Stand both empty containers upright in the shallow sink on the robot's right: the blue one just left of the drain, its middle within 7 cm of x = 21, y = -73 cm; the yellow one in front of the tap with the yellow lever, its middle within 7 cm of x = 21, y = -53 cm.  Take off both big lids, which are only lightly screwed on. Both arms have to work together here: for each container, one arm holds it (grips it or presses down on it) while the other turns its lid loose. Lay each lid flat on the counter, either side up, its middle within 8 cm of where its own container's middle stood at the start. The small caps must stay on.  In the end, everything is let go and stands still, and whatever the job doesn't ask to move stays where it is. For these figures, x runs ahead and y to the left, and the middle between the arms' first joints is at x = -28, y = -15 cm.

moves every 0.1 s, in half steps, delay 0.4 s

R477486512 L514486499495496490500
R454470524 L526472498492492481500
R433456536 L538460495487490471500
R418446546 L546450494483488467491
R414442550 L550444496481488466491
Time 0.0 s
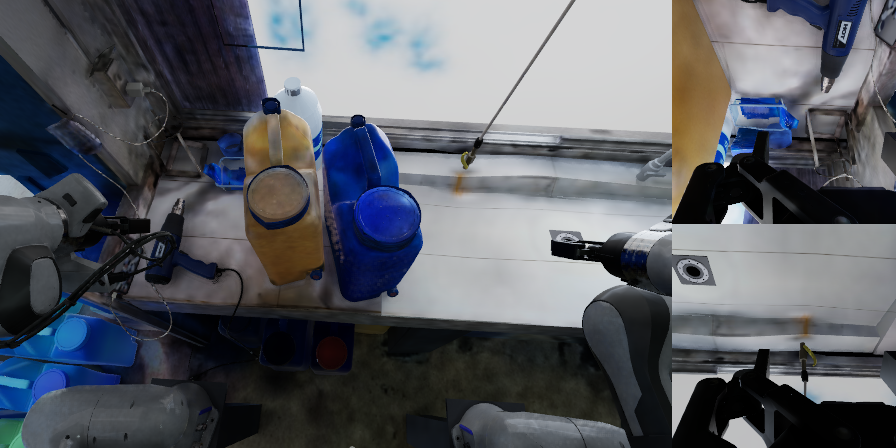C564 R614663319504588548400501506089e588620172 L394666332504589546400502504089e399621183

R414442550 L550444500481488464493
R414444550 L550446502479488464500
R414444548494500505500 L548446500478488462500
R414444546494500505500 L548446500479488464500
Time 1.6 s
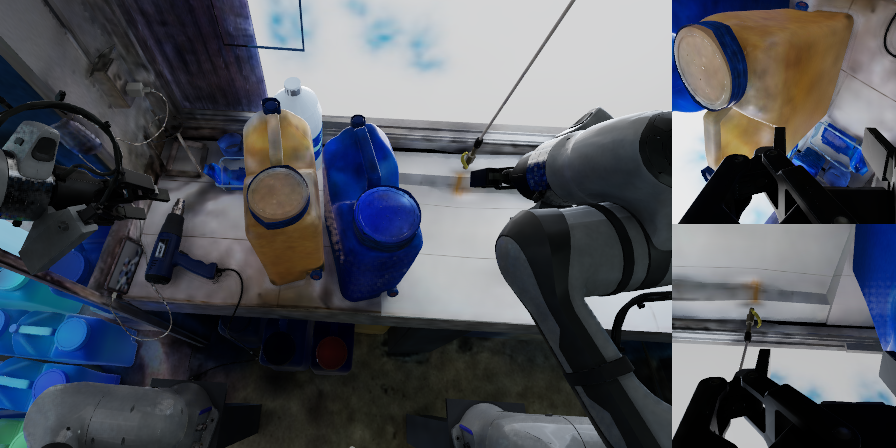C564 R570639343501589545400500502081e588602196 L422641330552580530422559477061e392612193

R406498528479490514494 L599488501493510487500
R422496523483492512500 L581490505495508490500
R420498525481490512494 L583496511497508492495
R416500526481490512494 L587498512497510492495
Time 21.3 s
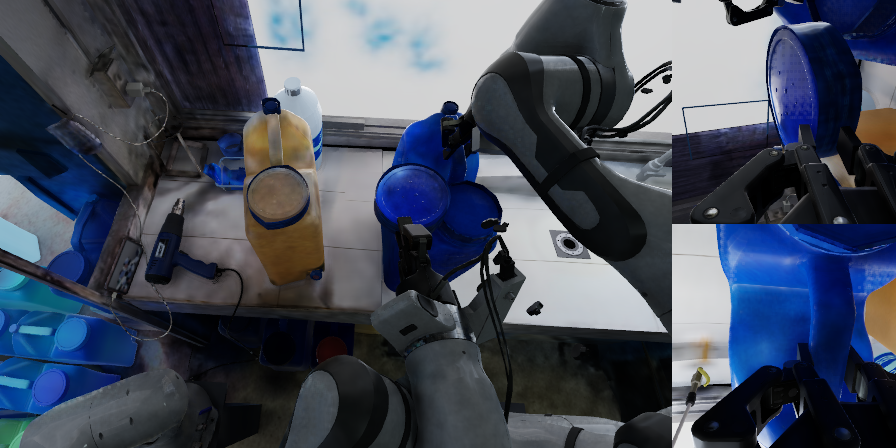C564 R560650363485599507401485503030e590594240 L526633316494536593502593464027e446652180

R586494498493500489490 L486576527494506499490
R590494498493498491490 L486580527494506497490
R598496497493498491490 L485588529494506497490
R582494495491498491490 L486572523494506497490
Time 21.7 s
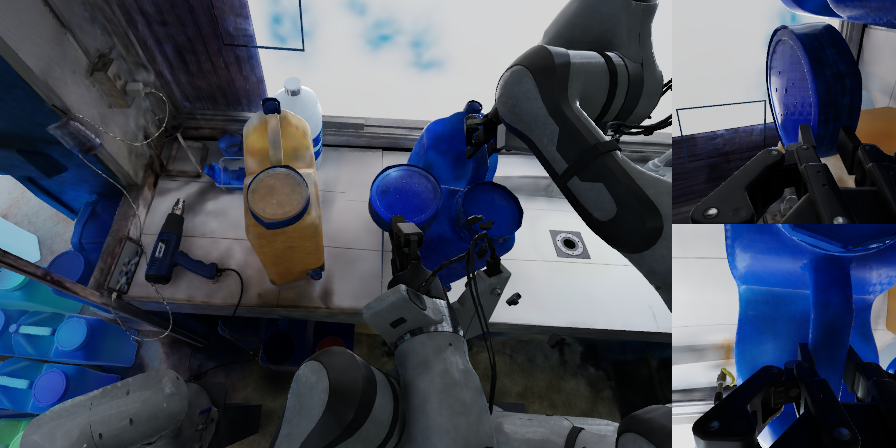C564 R572650364488599507401487506029e591594240 L524638319495536593501593463027e445652179

R588496492491498491490 L484572526494506497490
R588496492491496491490 L484574526494506497490
R598496491491496493490 L483586530492506497490
R582496493493496493490 L484570526494504497490
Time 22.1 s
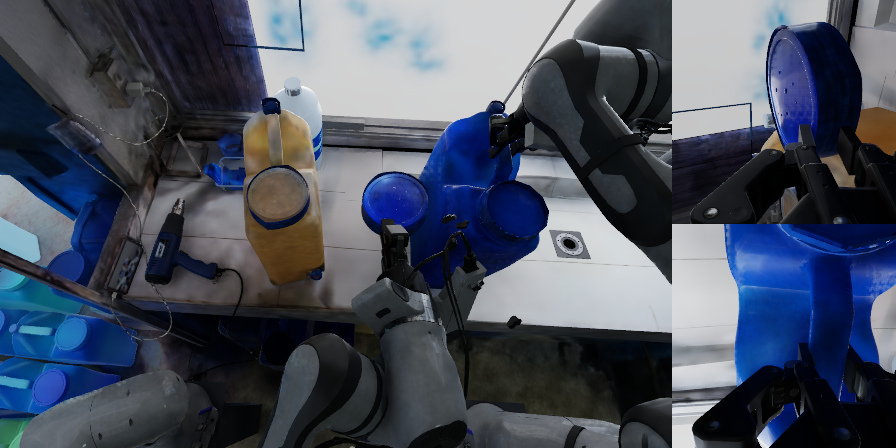C564 R584650364490599506401489507029e592594240 L521650323496539592500592461027e445652179

R586496492491496493490 L484572528494504497490
R588496492491496493490 L485574529495504494490
R598498491491496491490 L483584534493504495490
R582498495491496491490 L485566531495504494490
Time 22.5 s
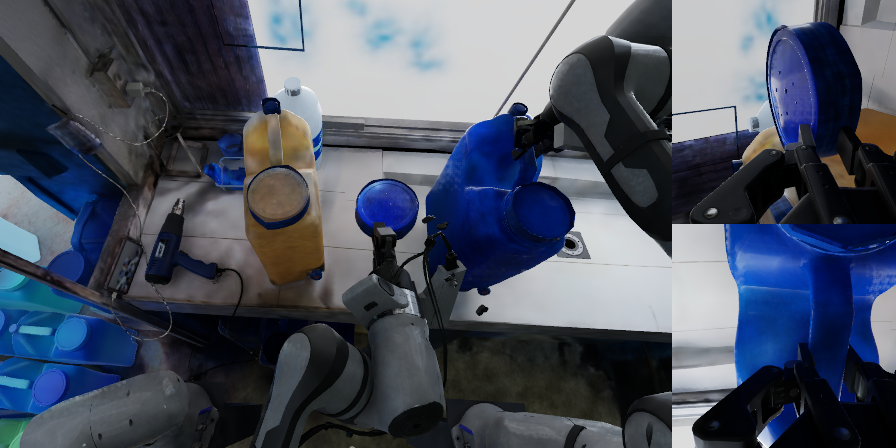C564 R595651363491599505401490508029e594594240 L519661326497541591499591459027e445652179

R586498496491496491490 L485568533496502496490
R588500498489496493490 L485572533497502494490
R598500497489496493490 L485584535497502494490
R584500500489496493490 L487568531
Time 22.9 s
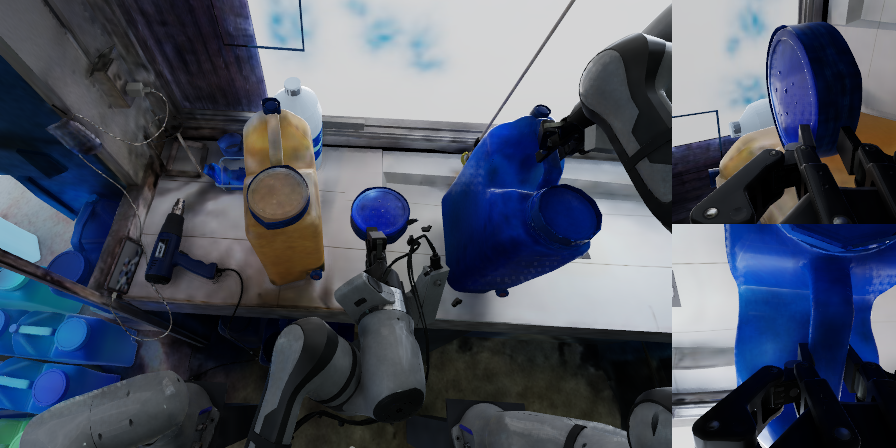C564 R609651361492600505401491508029e595594240 L516673329499544590498590456027e445652179

R588500500489496493490 L487568531
R590500500489496493490 L489572531499498494490
R598500499487496493490 L489582531497498494490
R582498501489496493490 L489566529499498494490
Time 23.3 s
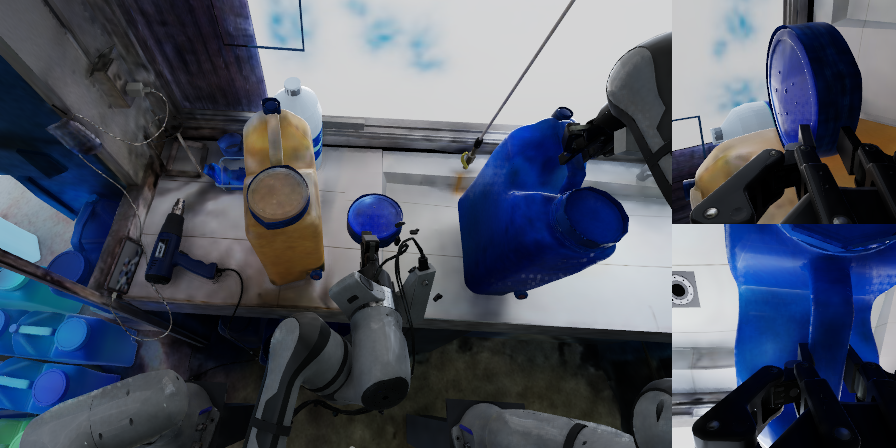C564 R619651360492600505401492508029e596594241 L515683332500546589497589454027e447651180

R586500500487496493490 L491568529499498492490
R588502500487496493490 L491574529501498492490
R596502497487496493490 L491586529501496492490e538536521
R580502499489496493490 L488568527501496494490
